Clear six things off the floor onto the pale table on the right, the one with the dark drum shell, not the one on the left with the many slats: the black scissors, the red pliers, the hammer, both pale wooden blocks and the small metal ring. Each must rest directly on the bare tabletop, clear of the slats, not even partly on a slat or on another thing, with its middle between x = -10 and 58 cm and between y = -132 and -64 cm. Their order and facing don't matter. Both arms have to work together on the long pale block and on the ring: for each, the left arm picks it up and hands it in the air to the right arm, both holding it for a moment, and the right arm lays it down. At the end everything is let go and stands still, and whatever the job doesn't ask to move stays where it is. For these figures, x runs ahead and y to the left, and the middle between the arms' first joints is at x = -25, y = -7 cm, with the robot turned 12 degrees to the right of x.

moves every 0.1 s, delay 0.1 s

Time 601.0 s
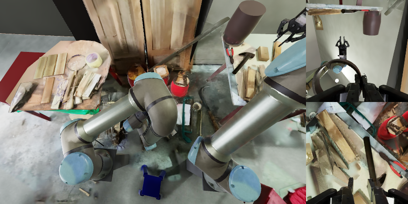C567 R670629388495600501442496581028 L518654328577462551445500583007

R404532474491496519500
R397529463489497520500
R379528448485497523500
R393524453486497521500
R398516447486498520500
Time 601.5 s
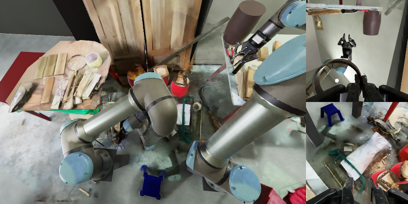C567 R609649369455587477439489578028 L518654328577462551445500583007

R390512434483500521500
R403511441485500518500
R414503441485501516500
R414499435483501516500
R393497413477502520500
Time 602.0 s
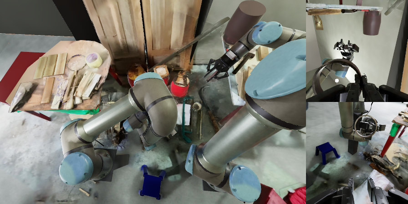C567 R567653343434563460442491581028 L518654328577462551445500583007

R417493428481502515500
R440494444485502511500
R464495465491501506500
R484497484496501503500
R496498496
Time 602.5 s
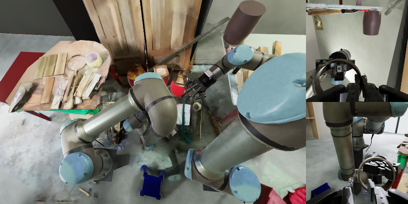C567 R536652317422537449445500584028 L518654328577462551445500583007

hold
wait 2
R490505494
R472514483
R464518477
R476511485
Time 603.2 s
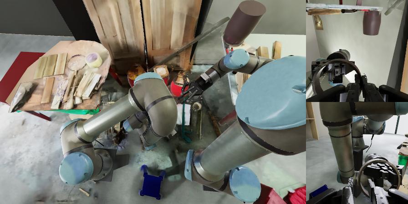C567 R530654313422537450446500584028 L518654328577462551445500583007

R493503495
hold
hold
hold
R500500500500499500472
R500500500500499500472
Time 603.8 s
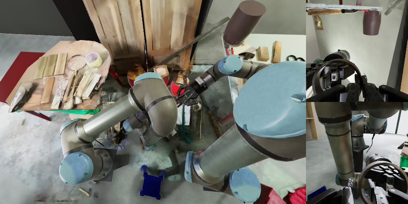C567 R526656310422537450446500584028 L518654328577462551445500583007

R500500500500500500472
R499500500500500500489
R499500500500500500493
R499500500500500500493
R500501500500500500493
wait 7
L500500499500500500538
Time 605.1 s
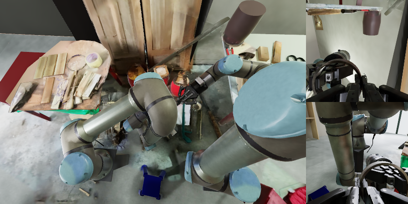C567 R526656310422537449445500584007 L518654328577462551445500583007

L500500499500500500538
L500500499500500500537
L499500501500500500524
L499500501500500500512
hold
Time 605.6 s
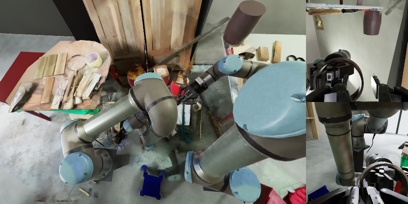C567 R526656310422537449445500584007 L518654328578462551445500584044

hold
hold
R504496503
R509492507
R521483514
R529477518
